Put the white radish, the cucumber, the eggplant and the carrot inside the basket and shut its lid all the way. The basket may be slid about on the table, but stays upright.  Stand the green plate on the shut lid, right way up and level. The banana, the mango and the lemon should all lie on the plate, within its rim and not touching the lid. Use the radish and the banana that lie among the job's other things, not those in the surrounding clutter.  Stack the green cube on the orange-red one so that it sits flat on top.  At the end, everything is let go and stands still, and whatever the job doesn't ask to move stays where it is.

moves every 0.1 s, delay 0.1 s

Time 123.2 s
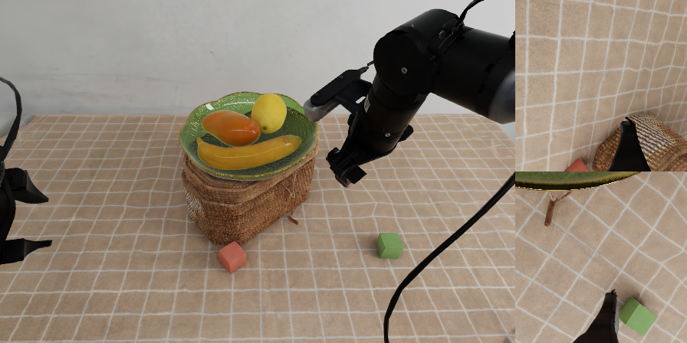C543 R543587343510593534571469563075 L436583310499585553481448583048

R518526494491483484500
R518527493490483485495
R519527493490483485495
R519526493490483485500
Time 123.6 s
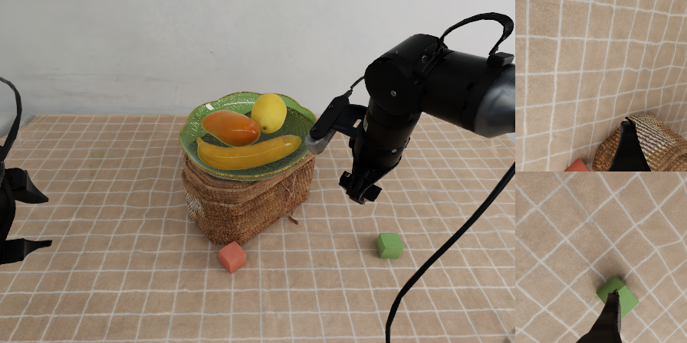C543 R548593342518594529550466579071 L436583310499585553481448583048

R520526492490483485500
R520525492489483486500
R519524492489484486500
R514518494492489490500
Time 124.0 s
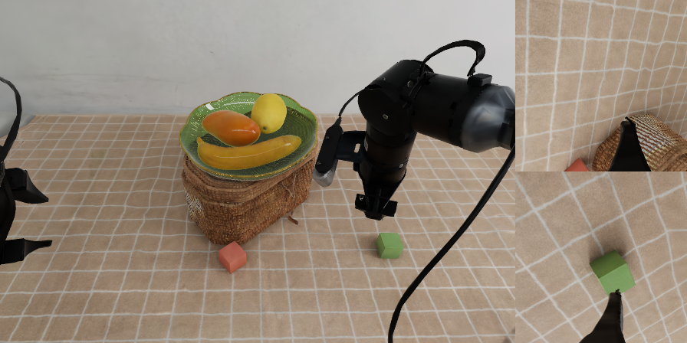C543 R553600340527593525528468591071 L436583310499585553481448583048

R513516494492490492495
R512515494493491493495
R512515494493491493500
R511513495494493494500
